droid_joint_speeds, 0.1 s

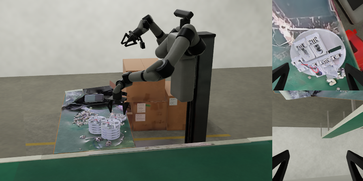R joints 50 69 126 -141 5 -67 -68, 280 -267 422, 80 -2 -60, 5 100 3, 89. L joints -50 19 -78 -91 -30 26 -70, 406 -33 51, 1 0 -100, -76 66 -1, 88. Camera 920 1698 850, -32 -88 -34, -94 35 0

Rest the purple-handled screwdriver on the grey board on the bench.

[0.00, 0.00, 0.00, 0.00, 0.00, 0.00, 0.00, 0.01, -0.16, 0.14, 0.38, 0.10, 0.22, 0.10, -0.26, 0.00]
